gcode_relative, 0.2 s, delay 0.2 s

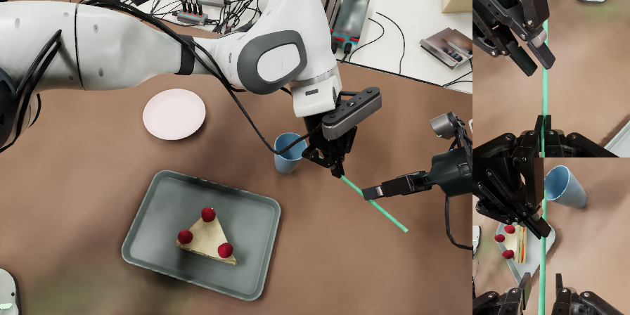R 451 -198 198, -22 66 -72, 54 -53 -66, 32. L 486 -125 179, -35 -51 -79, -82 57 0, 5. Camera 159 -18 754, 44 16 -88, 34 -94 0

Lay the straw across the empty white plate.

T1 G91 G1 X1.2 Y-2.9 Z4.7 A0.0 B0.0 C0.0 S32.3
T2 G91 G1 X0.5 Y0.9 Z-0.5 A0.2 B-0.1 C0.1 S0.4
